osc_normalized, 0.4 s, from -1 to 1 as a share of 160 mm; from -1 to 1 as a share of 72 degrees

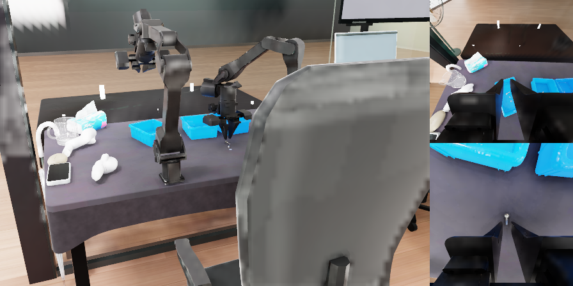R 219 -55 32, -1 0 -100, 14 -99 -1, 14. L 354 231 278, 77 0 -64, -1 -100 -1, 12. Camera -1027 516 521, 86 -36 -35, -38 -92 0

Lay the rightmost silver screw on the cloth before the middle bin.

[0.004, -0.006, -0.032, 0.000, 0.000, 0.000, 0.64, 0.000, 0.000, 0.000, 0.000, 0.000, 0.000, 0.72]
